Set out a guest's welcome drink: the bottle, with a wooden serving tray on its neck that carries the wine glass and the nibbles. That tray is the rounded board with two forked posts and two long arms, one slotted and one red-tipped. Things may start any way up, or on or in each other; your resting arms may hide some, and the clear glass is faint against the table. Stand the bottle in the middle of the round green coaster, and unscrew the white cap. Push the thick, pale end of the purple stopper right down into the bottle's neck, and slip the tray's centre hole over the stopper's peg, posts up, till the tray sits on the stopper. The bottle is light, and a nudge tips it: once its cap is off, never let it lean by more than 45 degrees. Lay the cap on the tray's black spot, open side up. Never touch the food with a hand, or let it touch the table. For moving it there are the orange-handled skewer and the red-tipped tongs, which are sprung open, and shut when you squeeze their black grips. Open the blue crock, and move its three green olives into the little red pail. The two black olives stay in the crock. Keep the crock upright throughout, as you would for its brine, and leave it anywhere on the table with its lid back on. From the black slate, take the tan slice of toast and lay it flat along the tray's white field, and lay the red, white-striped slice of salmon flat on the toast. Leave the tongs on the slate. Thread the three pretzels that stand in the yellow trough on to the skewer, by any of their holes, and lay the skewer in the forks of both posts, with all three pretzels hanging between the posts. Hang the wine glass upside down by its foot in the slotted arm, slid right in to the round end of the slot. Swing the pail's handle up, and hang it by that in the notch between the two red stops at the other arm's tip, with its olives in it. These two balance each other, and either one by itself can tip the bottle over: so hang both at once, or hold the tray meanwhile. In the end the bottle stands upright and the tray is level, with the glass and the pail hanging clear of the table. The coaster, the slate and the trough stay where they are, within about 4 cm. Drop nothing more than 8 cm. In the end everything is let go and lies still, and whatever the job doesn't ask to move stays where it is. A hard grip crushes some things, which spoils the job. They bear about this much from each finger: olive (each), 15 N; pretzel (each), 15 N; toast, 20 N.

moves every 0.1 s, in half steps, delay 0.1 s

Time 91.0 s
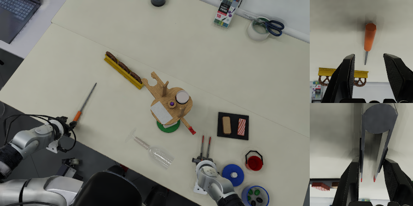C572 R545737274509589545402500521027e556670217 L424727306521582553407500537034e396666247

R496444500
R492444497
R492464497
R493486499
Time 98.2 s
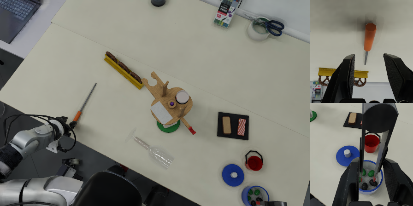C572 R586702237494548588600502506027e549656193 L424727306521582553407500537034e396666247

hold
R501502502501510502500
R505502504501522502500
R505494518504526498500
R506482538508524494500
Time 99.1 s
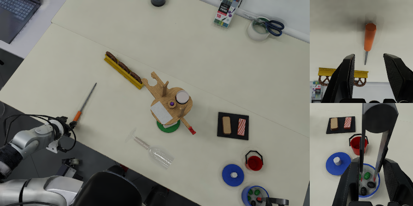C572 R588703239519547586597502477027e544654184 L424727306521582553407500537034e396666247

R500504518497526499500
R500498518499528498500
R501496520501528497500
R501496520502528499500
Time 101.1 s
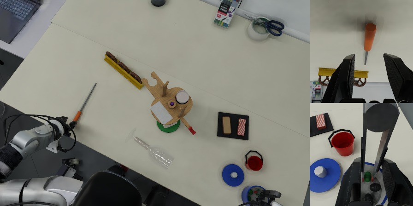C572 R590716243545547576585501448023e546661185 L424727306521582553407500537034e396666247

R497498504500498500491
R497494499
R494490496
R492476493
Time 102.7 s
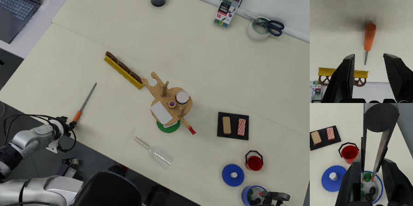C572 R587700242544547576586501449023e538655177 L424727306521582553407500537034e396666247

hold
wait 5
R498504530501500497490
R497506560504496494490
R496506558504496494490
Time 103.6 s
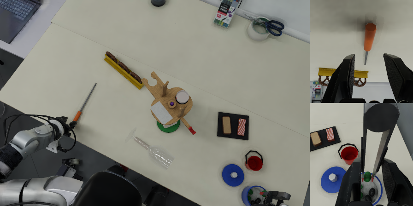C572 R588699244545546577587500450023e539655178 L424727306521582553407500537034e396666247

R499506559
R503506563505502497490
R501506582505500497490
R506504551506504499490
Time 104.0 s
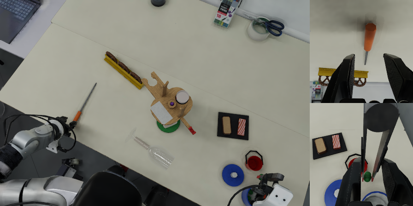C572 R586700257543544579588497454023e545655186 L424727306521582553407500537034e396666247

R507514544500500504490
R505520545497498508490
R501518551496494509490
R506522526
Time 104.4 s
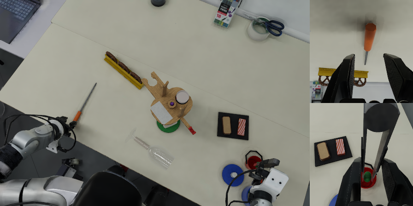C572 R586703266540546579590498456023e550654196 L424727306521582553407500537034e396666247

R510526506
R506530499
R509520500
R507510501
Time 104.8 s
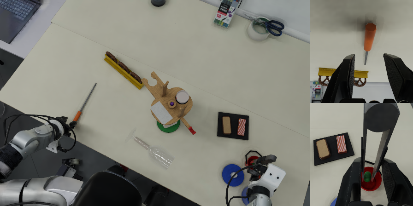C572 R586709268538548579590500456023e551654202 L424727306521582553407500537034e396666247

R506504504
R506502504
R505506506
R506504508
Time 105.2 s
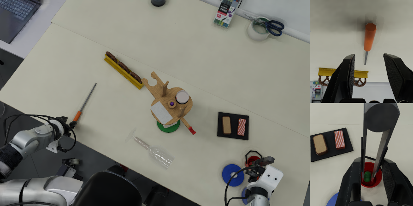C572 R587713267539549578590500456023e552655204 L424727306521582553407500537034e396666247

R507500510505502497490
R507492510505502497490
R506488508505502497490
R506492504504502498514
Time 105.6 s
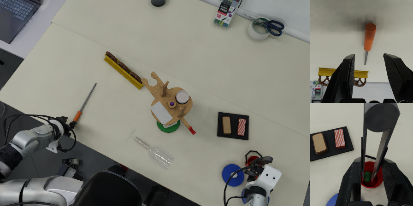C572 R586714268538548579590500456023e552657205 L424727306521582553407500537034e396666247

R505494502
R505496502502502499496
R503498501502502499488
R503498501500502500493
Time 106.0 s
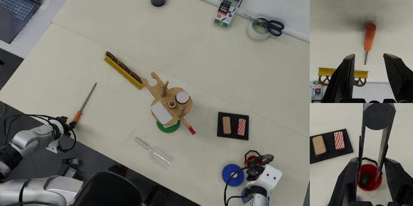C572 R587713268539547579590500456029e552657205 L424727306521582553407500537034e396666247

hold
hold
R500504496
R500502496
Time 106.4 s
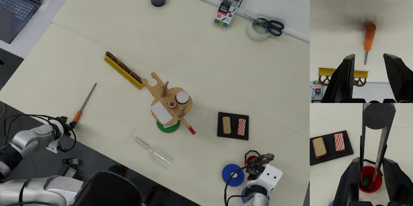C572 R587713269539547579590500456026e552657206 L424727306521582553407500537034e396666247

hold
hold
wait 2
R500474500
R498448501
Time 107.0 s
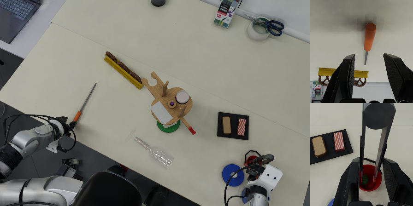C572 R587713268540547579589500455026e552656204 L424727306521582553407500537034e396666247

R497432499494494501500
R488436504487486505500
R486446487475476504500
R486454471468468503500
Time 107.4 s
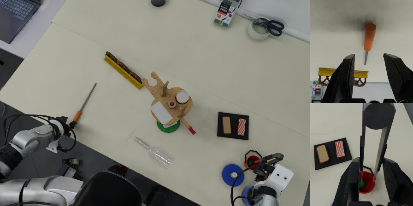C572 R588701267538550578590500457026e550654196 L424727306521582553407500537034e396666247

R490464445473470496500
R489472429483472488500
R486474424491474487500
R483480462495478489500
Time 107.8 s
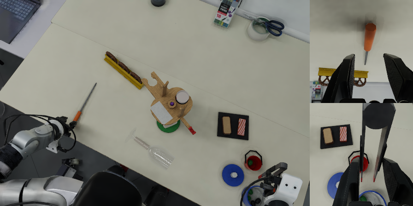C572 R587695256527559576595495470026e546654188 L424727306521582553407500537034e396666247

R484492463502476490500
R485502461507474492500
R486506451512474492500
R488508468506478495500
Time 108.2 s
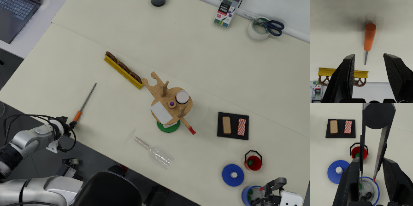C572 R585694247520556580598491482026e543656181 L424727306521582553407500537034e396666247

R491514482509476500500
R493518490511474504500
R495524489512476505500
R495518491507482505500
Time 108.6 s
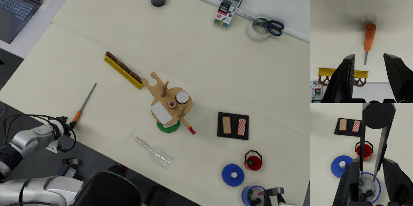C572 R584696244509551586600492494026e542658180 L424727306521582553407500537034e396666247

R496514500505486506500
R498512505506486508500
R497514508506484508500
R500518504505486509500
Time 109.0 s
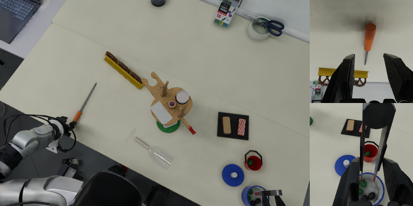C572 R583699244499546589600496503026e545660183 L424727306521582553407500537034e396666247

R498520501505486509500
R499516498502490508500e512520514
R499514494497496504500
R498512492494498501500
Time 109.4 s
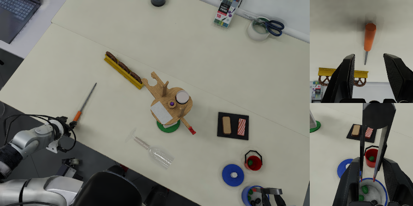C572 R584701245491541591600500510026e548664187 L424727306521582553407500537034e396666247

R498506496494498501500
hold
hold
hold
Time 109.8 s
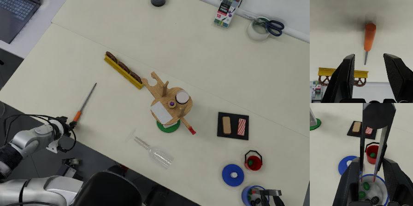C572 R583702244490543590600502510026e548664187 L424727306521582553407500537034e396666247

hold
hold
hold
hold
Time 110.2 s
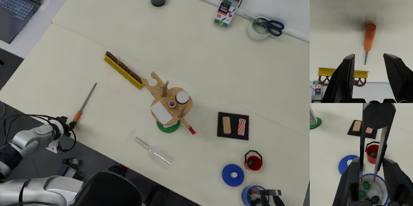C572 R583702244490543590599502510026e547664186 L424727306521582553407500537034e396666247

hold
R500502496509504500500
R499504489518506500500
R499508485527510500500
R497512481526510503500
R497526486516506501500
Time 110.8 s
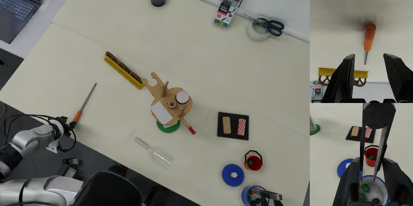C572 R583702242494533594600501506026e546668184 L424727306521582553407500537034e396666247

R497538490509504500500
R496554493
R495562494
R495554494494498501500
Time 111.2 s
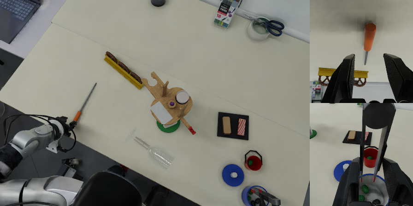C572 R584707242498525597600501502026e545676184 L424727306521582553407500537034e396666247

R493546495494496501500
R493536495496496500500
R492532497
R492524497
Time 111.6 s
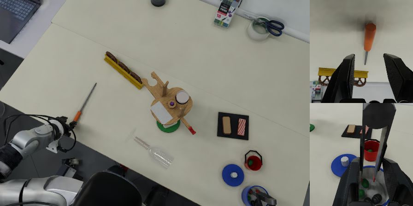C572 R584713241497525597600501503026e545681186 L424727306521582553407500537034e396666247

R491516500
R491510500
R492508502
R492508502498498501487
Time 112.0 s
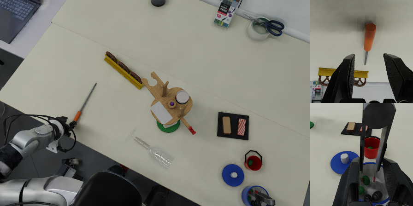C572 R584715241497526596600501503026e545682186 L424727306521582553407500537034e396666247

R492508502498498501487
R494506501498498501491
R496504500498498501491
R496504500498500501491
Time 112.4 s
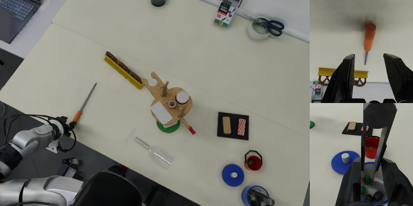C572 R584715241497526596600500503023e545682186 L424727306521582553407500537034e396666247

R498498496
R501494493
R506476490
R510462488
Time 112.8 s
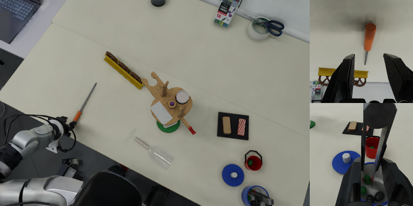C572 R583715241496527596600500504023e545681186 L424727306521582553407500537034e396666247

R511440495
R511424504508500498490
R508416507508500498490
R509412509508502498490
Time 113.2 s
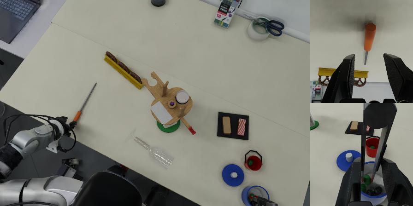C572 R583708238495531595600502505023e545674183 L424727306521582553407500537034e396666247

R508432512510502497490
R509454513512502496490
R510474511510502497490
R509484504506502499490
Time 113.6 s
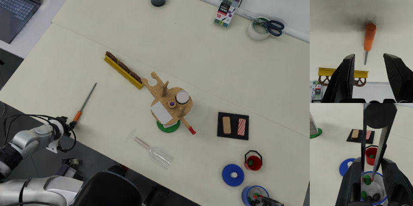C572 R583701238495530595600502505023e545668182 L424727306521582553407500537034e396666247

R508486503506502499490
R507488501
R504492500
R503494501
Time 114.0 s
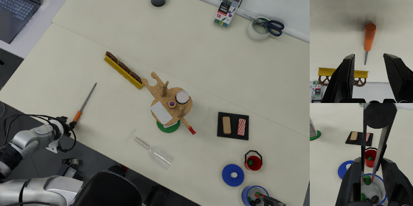C572 R584700238496528596600502504023e545668182 L424727306521582553407500537034e396666247

R503496501
hold
hold
hold
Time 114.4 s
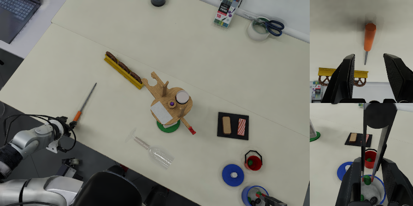C572 R584699239496527596600501504023e545668183 L424727306521582553407500537034e396666247

hold
R505500527497506504490
R511498553497512508490
R510502578494516510490
R510508582489518510490
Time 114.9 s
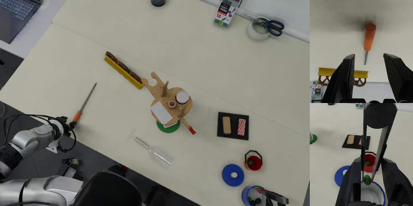C572 R586698244500527596600503500023e546667184 L424727306521582553407500537034e396666247

R507514575487516509490
R506512573484518504490
R505512572480518501490
R500510563479516499490
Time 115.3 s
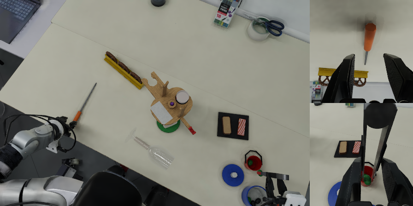C572 R588698256507532594599505490023e549664189 L424727306521582553407500537034e396666247

R499520547482514496490
R501536533482512496490
R498532519487506496490
R500546500487504497490
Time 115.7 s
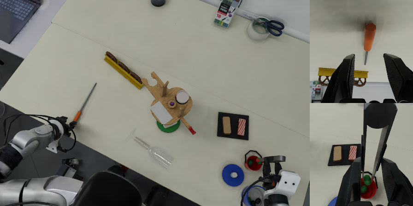C572 R588699268516539591598502482023e551663194 L424727306521582553407500537034e396666247

R498544492490502498490
R499534498
R502526499
R502518499
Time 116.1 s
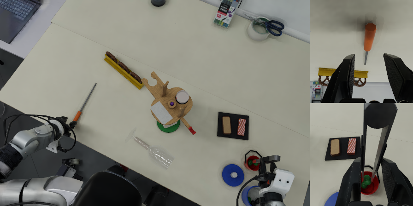C572 R587705268517543589598502480023e551666194 L424727306521582553407500537034e396666247

R502516499
R500516500
R501518502
R501518502
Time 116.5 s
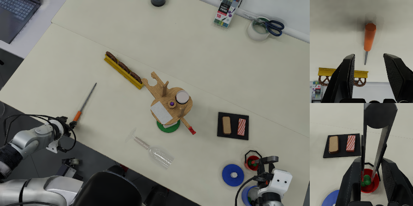C572 R587708267517543588598502480023e552669194 L424727306521582553407500537034e396666247

R501510502
R501504502
hold
R499498503500498496514
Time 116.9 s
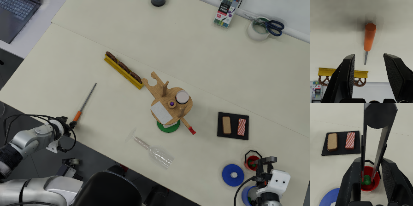C572 R588711267517544588598502480023e552670194 L424727306521582553407500537034e396666247

R499498503
R499496503500498496496
R499498503499498498488
R499498503499498498492
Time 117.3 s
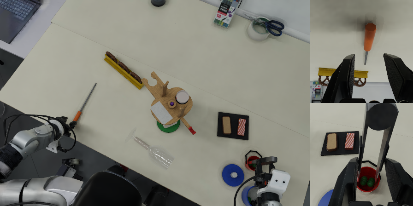C572 R588710267518544588598501480032e552670194 L424727306521582553407500537034e396666247

hold
hold
hold
hold
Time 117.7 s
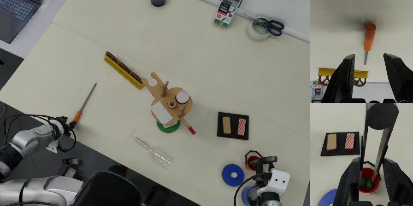C572 R588710268518544588598500480026e552670194 L424727306521582553407500537034e396666247

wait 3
R500476500
R500452500
R496432502503506501500
R494424505506510504500
R487440502511522504500
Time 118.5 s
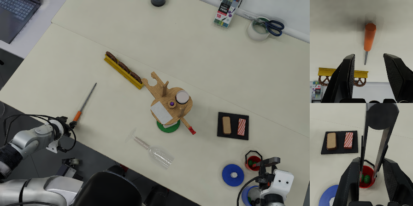C572 R588706265519549585598498479026e551664193 L424727306521582553407500537034e396666247

R487440509516530501500
R485442501518536495500
R486456485506538490500
R480476461504538489500
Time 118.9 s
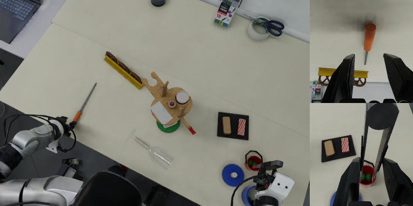C572 R586701263532546582593502462026e548661188 L424727306521582553407500537034e396666247

R475482450502538486500
R477492438502532486500
R478496439501526488500
R487500444502520490500
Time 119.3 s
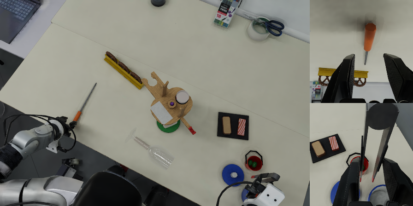C572 R582699253555544571580497440026e541666178 L424727306521582553407500537034e396666247

R489500456503516492500e461522468
R493500463503514496500e469518475
R494506470501514502500
R494510474497512504500
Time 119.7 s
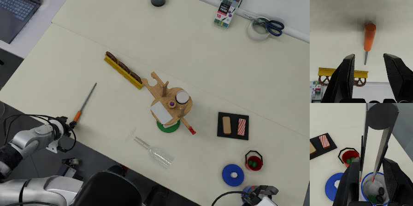C572 R581700245563541566573496432026e535670172 L424727306521582553407500537034e396666247

R497508477499510503500
R497508477500510504500
R498508479500510504500
R496508479500510504500
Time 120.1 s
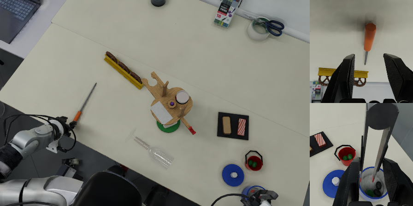C572 R581701242567541562569496428026e533670171 L424727306521582553407500537034e396666247

R496506479500508504500
R496506484500506504500
R495502491
R495502496
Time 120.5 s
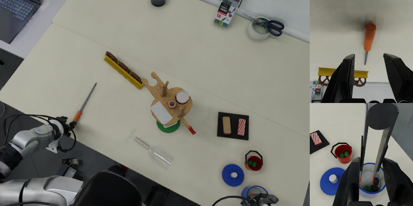C572 R581701240568542560567497426026e531670170 L424727306521582553407500537034e396666247

R497502495
R497502495
R497502495
hold
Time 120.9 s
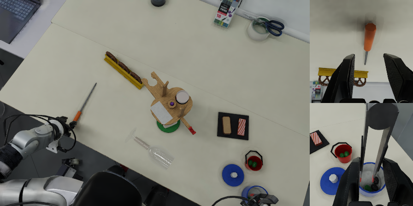C572 R580701240568543559567497425026e531670170 L424727306521582553407500537034e396666247

hold
hold
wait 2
R503502501496492505500
R506504504493484508500
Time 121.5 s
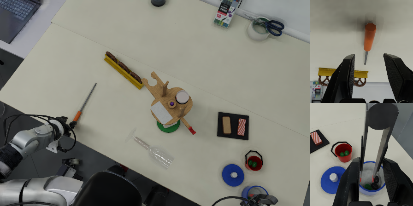C572 R580701239568543559566497425026e531670170 L424727306521582553407500537034e396666247

R511506504488476511500
R513506503488476511500
R513506503486476512500
R513506503487476514500
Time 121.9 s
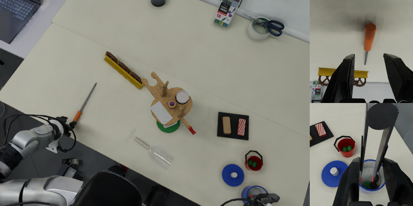C572 R581702240557551564576497435026e533666171 L424727306521582553407500537034e396666247

R510516502489482510500
R511528499495488507500
R505544497496494502500
R505554497
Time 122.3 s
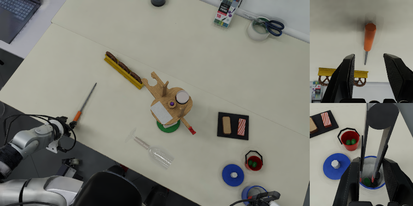C572 R582706240547558567582499443026e536664173 L424727306521582553407500537034e396666247

R502550495
R503540496
R503532496
R502528499
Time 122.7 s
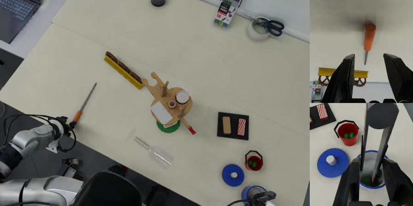C572 R583712240547558567582499443026e537666174 L424727306521582553407500537034e396666247

R502524495
R501516493
R502504499
hold
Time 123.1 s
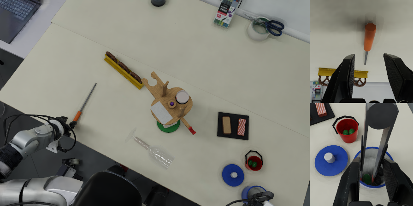C572 R582716240546558567583499444026e537667174 L424727306521582553407500537034e396666247

R502502499497498499487
R502502499497498499487
R502502499499500498491
R500500500500500500491
